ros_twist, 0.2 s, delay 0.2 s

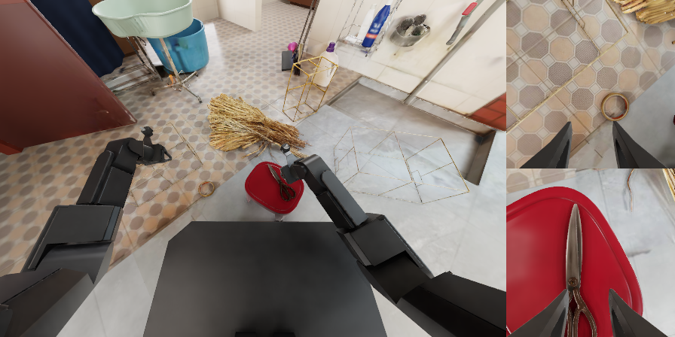R 500 -110 223, 34 21 -92, 50 -87 -2, 37. L 559 411 246, 38 -14 -92, 6 -98 17, 39. Base. Camera 218 26 754, 50 1 -87, 0 -100 -1

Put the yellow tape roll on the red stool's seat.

right_twist: {linear: {x: -0.001, y: -0.050, z: 0.015}, angular: {x: 0.01, y: 0.01, z: -0.01}}
right_gripper: {position: 0.038}
left_twist: {linear: {x: -0.033, y: -0.107, z: -0.071}, angular: {x: 0.08, y: 0.22, z: -0.25}}
left_gripper: {position: 0.040}
cmd_vel: {linear: {x: 0.000, y: 0.000}, angular: {z: 0.00}}
